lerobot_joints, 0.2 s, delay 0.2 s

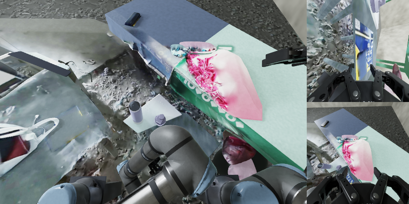R joints -71 -52 -112 -77 81 16, 370 -363 593, 50 1 -87, 1 -100 -1, 87. L joints -148 -172 -135 91 97 -95, 164 -139 10, 54 -62 -57, 37 -43 82, 64. Camera 73 9 917, 46 -1 -89, -1 -100 0
{"right_j1.pos": -71.4, "right_j2.pos": -52.3, "right_j3.pos": -111.8, "right_j4.pos": -77.4, "right_j5.pos": 81.5, "right_j6.pos": 15.6, "right_grip.pos": 100, "left_j1.pos": -147.8, "left_j2.pos": -171.7, "left_j3.pos": -134.7, "left_j4.pos": 91.2, "left_j5.pos": 97.2, "left_j6.pos": -95.3, "left_grip.pos": 73}

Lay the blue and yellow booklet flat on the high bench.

{"right_j1.pos": -71.4, "right_j2.pos": -52.3, "right_j3.pos": -111.8, "right_j4.pos": -77.4, "right_j5.pos": 81.5, "right_j6.pos": 15.6, "right_grip.pos": 100, "left_j1.pos": -147.7, "left_j2.pos": -171.7, "left_j3.pos": -134.7, "left_j4.pos": 91.2, "left_j5.pos": 97.2, "left_j6.pos": -95.3, "left_grip.pos": 8}
